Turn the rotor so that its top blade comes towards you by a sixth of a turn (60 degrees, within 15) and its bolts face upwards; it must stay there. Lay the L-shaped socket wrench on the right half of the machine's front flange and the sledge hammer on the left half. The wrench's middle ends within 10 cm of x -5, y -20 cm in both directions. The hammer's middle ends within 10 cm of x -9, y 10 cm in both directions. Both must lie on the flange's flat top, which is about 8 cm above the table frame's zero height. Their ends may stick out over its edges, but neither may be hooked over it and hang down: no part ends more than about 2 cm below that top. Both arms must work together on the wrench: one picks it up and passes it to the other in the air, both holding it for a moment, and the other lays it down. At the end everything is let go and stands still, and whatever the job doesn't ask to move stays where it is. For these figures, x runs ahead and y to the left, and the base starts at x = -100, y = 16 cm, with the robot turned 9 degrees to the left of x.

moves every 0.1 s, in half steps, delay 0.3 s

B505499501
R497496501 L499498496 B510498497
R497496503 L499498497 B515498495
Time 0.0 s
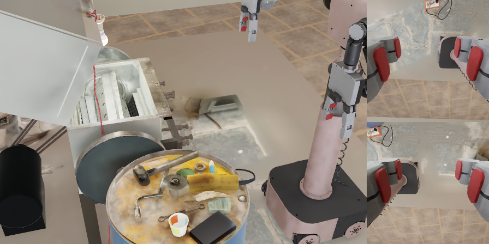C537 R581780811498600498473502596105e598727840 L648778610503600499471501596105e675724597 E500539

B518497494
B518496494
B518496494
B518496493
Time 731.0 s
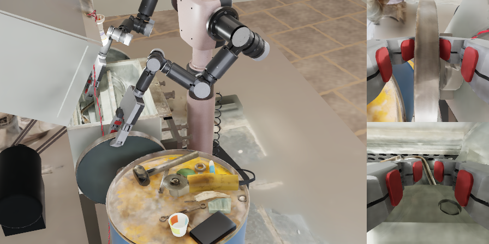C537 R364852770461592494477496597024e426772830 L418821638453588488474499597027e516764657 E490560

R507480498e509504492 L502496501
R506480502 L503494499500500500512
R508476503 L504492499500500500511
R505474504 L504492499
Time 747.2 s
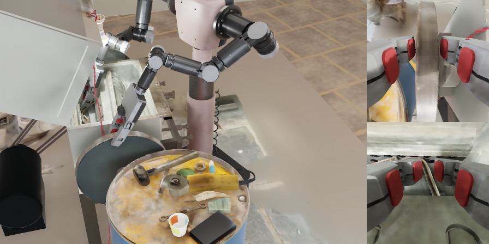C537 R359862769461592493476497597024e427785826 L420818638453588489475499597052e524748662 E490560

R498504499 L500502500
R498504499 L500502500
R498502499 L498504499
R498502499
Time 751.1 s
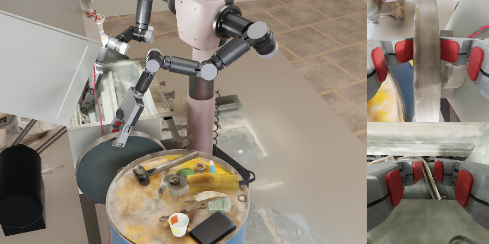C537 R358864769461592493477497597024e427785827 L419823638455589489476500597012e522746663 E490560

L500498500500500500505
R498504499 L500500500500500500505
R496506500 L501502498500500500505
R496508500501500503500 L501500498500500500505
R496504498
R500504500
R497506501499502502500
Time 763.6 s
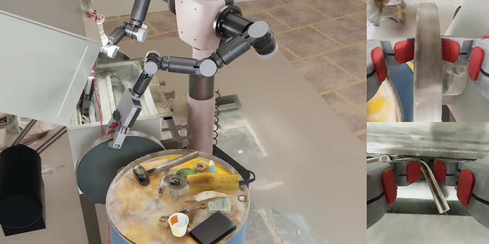C537 R355874768474596497473496596017e418776821 L414823636453587488475499597011e521742663 E490560

hold
hold
R500500500501500498500
R500500500503500495500
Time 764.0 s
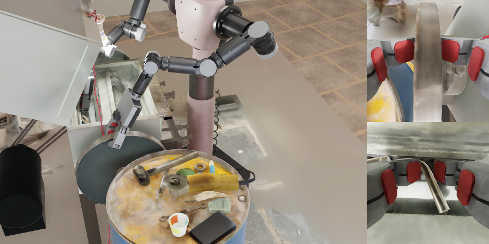C537 R355874768476597498473496596017e416773819 L414823636453587488475499597011e521742663 E490560

R498498499501500494500
R498498499501500494500
hold
hold
hold
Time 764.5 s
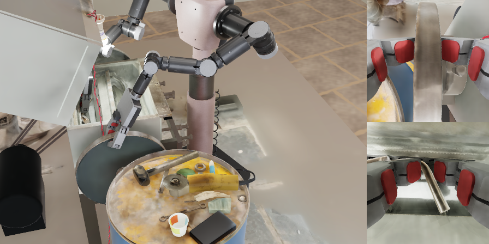C537 R355874768479598499473496596017e415771817 L414823636453587488475499597011e521742663 E490560

hold
R498498499
R498498499500500496500
hold
R500496500502500496500
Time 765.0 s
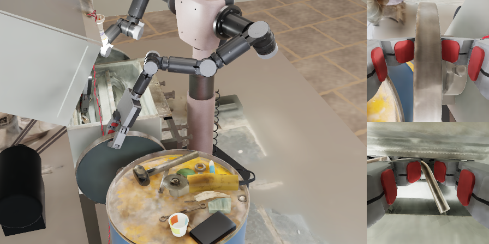C537 R355874768480598499473496596017e414769816 L414823636453587488475499597011e521742663 E490560

hold
hold
hold
hold
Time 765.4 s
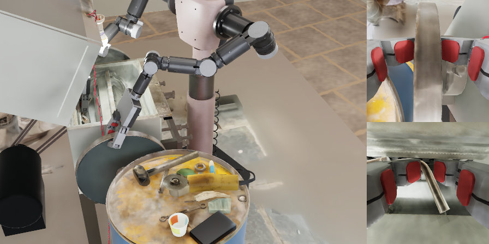C537 R355874768483599500474496596017e412765814 L414823636453587488475499597011e521742663 E490560

hold
R502498501
R502496501
R503498499
R504498500
R504496502
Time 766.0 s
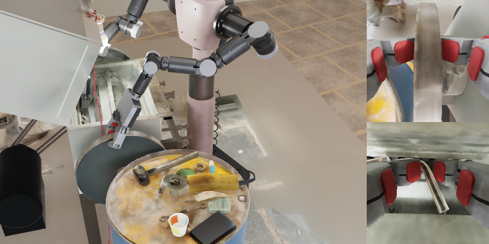C537 R355873769483599500474496596017e412765814 L414823636453587488475499597011e521742663 E490560

hold
hold
hold
hold
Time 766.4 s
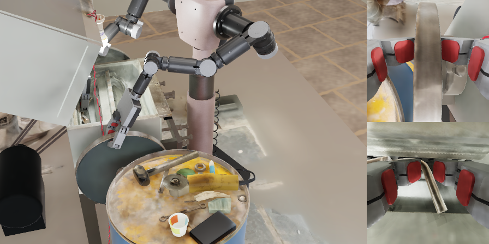C537 R355873769483598500473495596017e412766815 L414823636453587488475499597011e521742663 E490560

R501498498
R503498499
R503496499
R503496499
R503496499
R503498499
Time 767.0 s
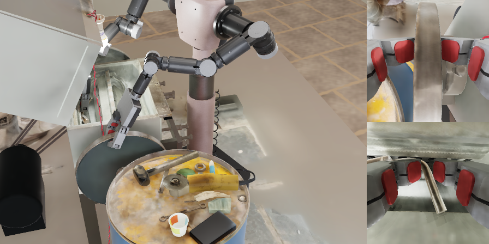C537 R356872769483599500473495596017e413766815 L414823636453587488475499597011e521742663 E490560

hold
hold
hold
hold
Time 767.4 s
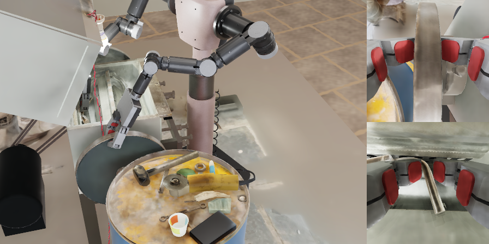C537 R356872769483599500473495596017e413767815 L414823636453587488475499597011e521742663 E490560

R502498501
R502496501
R502496501
R503496499
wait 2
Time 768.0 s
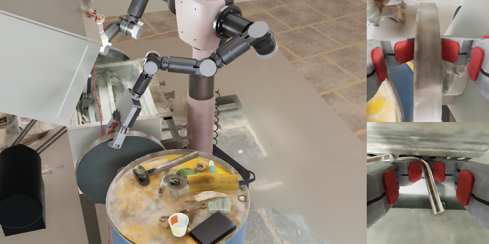C537 R356872769483599500473495596017e413767815 L414823636453587488475499597011e521742663 E490560

hold
hold
R500498500500500500495
hold
R502500501500500500507
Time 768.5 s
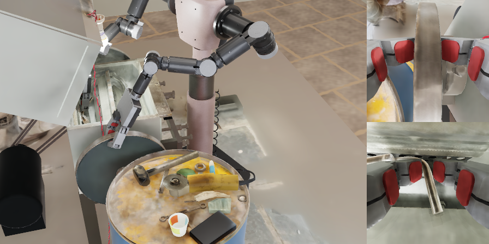C537 R356871769483599500473495596017e413767815 L414823636453587488475499597011e521742663 E490560

hold
hold
hold
hold
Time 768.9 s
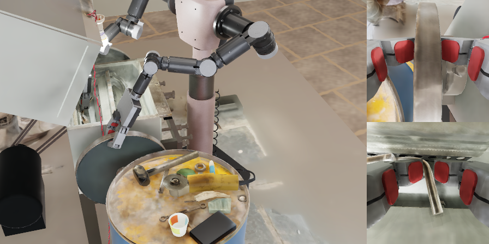C537 R357871769483598500473495596011e413767815 L414823636453587488475499597011e521742663 E490560

R500498500
hold
hold
hold
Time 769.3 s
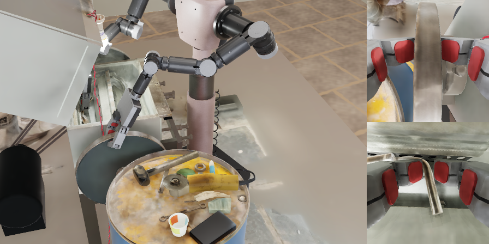C537 R357871769483599500473495596011e413768816 L414823636453587488475499597011e521742663 E490560

hold
hold
hold
hold
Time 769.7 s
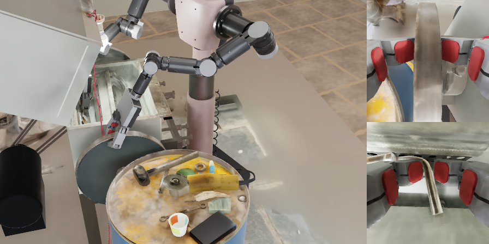C537 R357871769483599500473495596011e413768816 L414823636453587488475499597011e521742663 E490560

hold
R501498498498500499505
hold
hold
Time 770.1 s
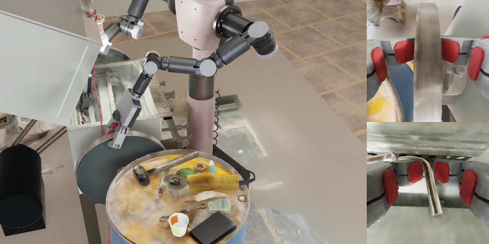C537 R357871769483599500473495596011e413768816 L414823636453587488475499597011e521742663 E490560

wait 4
R502498501
hold
R503496499
R504496500499500502500
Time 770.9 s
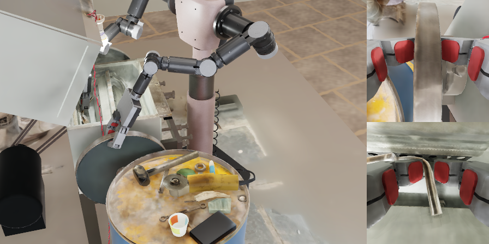C537 R357871769483599499473496596012e413768816 L414823636453587488475499597011e521742663 E490560

R504496502
R504496502497500501500
hold
hold
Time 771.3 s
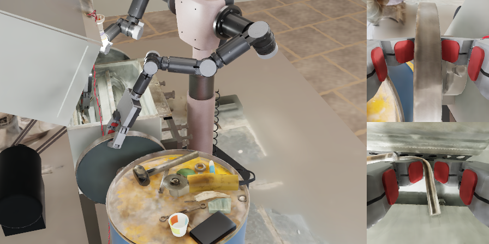C537 R357870769482598499473496596012e414769817 L414823636453587488475499597011e521742663 E490560

hold
hold
R503498499
R504498500
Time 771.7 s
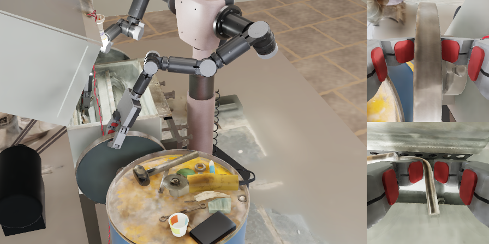C537 R358870769482598498473497596012e414771818 L414823636453587488475499597011e521742663 E490560

R504496500499500502500
R504496500
R504498500497498501500
R504496500
hold
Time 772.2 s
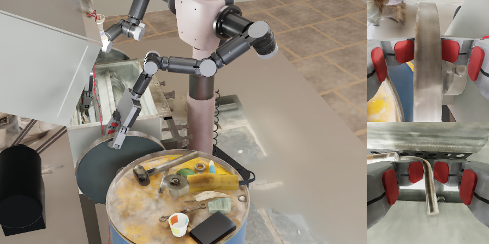C537 R358870769481598498473497596012e415772819 L414823636453587488475499597011e521742663 E490560

hold
hold
hold
R502500501499500502500
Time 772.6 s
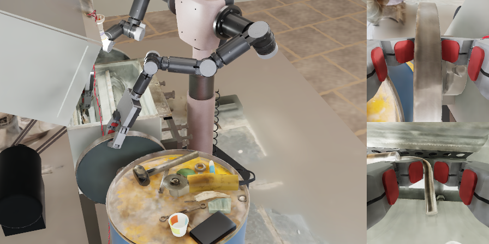C537 R359869770481598496473498596012e416774820 L414823636453587488475499597011e521742663 E490560

R502498501
R504498502499500502500
R504498502
R504498500501500503500
R504498500
R506498501499500502500
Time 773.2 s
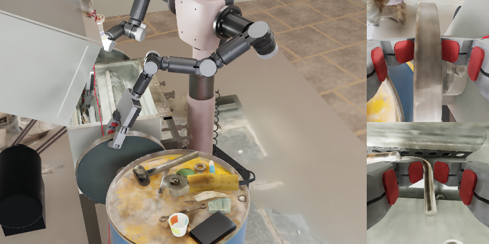C537 R359869770480598496473499596012e417775821 L414823636453587488475499597011e521742663 E490560

R504498502
hold
hold
hold
